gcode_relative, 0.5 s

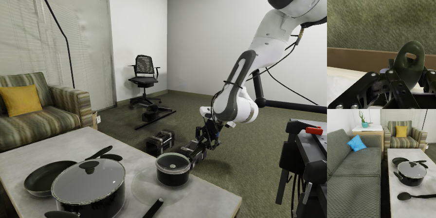R 499 -301 81, 37 2 -93, -89 30 -34, 32. Camera 291 480 516, 45 -85 -29, -88 -47 0

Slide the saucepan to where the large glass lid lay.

G91 G1 X-14.7 Y-0.8 Z-0.4 A0.0 B0.3 C-0.1 S0.4
